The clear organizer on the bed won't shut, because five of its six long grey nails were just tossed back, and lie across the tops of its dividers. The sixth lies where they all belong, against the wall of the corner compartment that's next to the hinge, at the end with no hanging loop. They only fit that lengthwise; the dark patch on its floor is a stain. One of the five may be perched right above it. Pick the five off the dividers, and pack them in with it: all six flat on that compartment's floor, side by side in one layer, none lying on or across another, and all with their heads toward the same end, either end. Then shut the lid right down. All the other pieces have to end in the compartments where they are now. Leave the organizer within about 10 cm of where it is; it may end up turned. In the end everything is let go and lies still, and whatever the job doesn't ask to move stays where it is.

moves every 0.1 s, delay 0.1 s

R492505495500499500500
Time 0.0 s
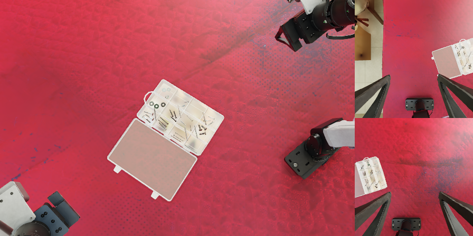C573 R572658357473589537578498562090 L432659248474590536578498562090

R485509490499498499500
R467520478498495498500
R456526470498494498500
R449531466499494498500
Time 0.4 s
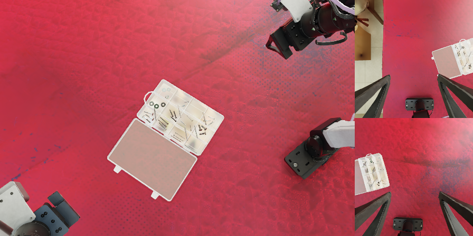C573 R565663352472590532573499568090 L432659248474590536578498562090

R448531468499496498500
R447530471500498499500
R445532472500498499500
R444536472499498498500
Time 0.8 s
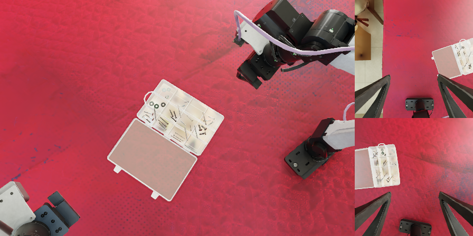C573 R547674338471592525563499577090 L432659248474590536578498562090

R443535472499498499500
R442534472499497500500
R442534470499496500500
R442534469499496500500
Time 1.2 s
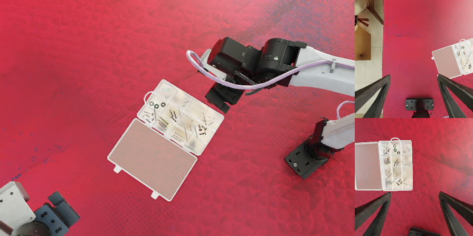C573 R528687326473594520556499583090 L432659248474590536578498562090

R440532469499495501500
R449520477500497503500
R459511484501498504500
R476502494501500503500
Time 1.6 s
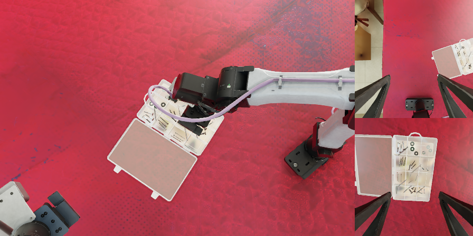C573 R513699316475596515549500587090 L432659248474590536578498562090

R486497499501501503500
R494497501
R497497501
R497498501
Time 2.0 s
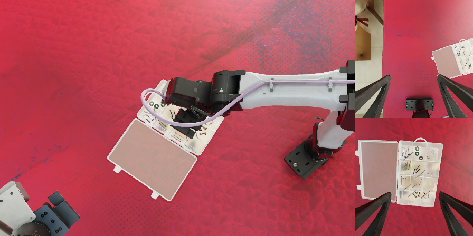C573 R508700315472595515549501587090 L432659248474590536578498562090

R498498501
R498498501
R499498501
R500500500
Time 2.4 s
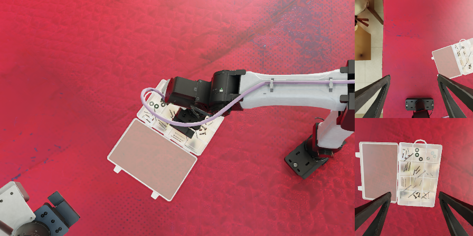C573 R507699315471594515549501587090 L432659248474590536578498562090

hold
R501502499
hold
hold
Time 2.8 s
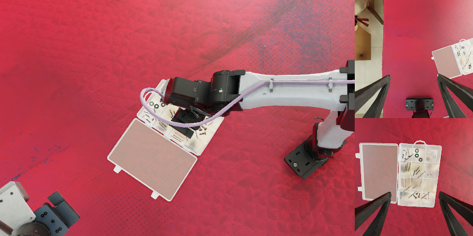C573 R507699315471594516550501587090 L432659248474590536578498562090

hold
hold
R501502499502491495460
R501504498505481491460
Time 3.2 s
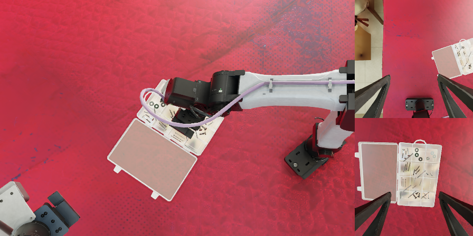C573 R507699315472595516549500587080 L432659248474590536578498562090

R501509495508463484460
R504513493509449477470
R506515492509439473480
R509516491507434472494
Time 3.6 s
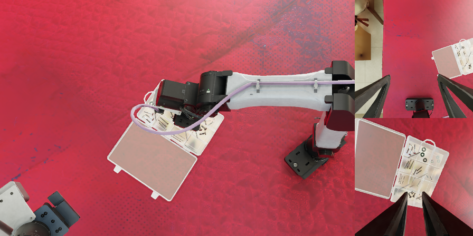C573 R505701314480597514519489598024 L432659248474590536578498562090

R513516491504430471500
R515516490501429470500
R515516490497428471500
R517516490493427470500
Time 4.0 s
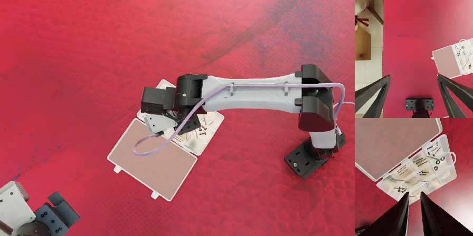C573 R504706312496599512454488588021 L432659248474590536578498562090

R518516489489427471500
R519515488486428471500
R521517487482429471500
R521519486480430471500
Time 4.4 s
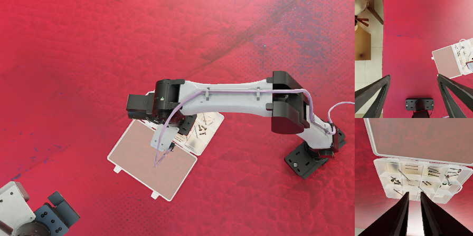C573 R503711310513599510408508540021 L432659248474590536578498562090

R521519488483449477500
R522517489487468483500
R521509491490483488500
R518504492492491491500
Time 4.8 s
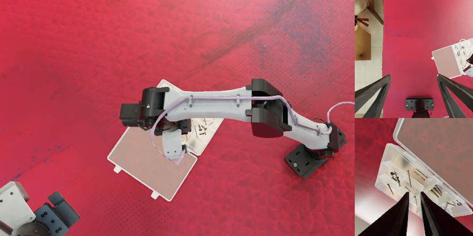C573 R504717308525596510404525493021 L432659248474590536578498562090

R516503493494495492500
R516503493494497492500
R516503493495497492500
R516503493495498492500
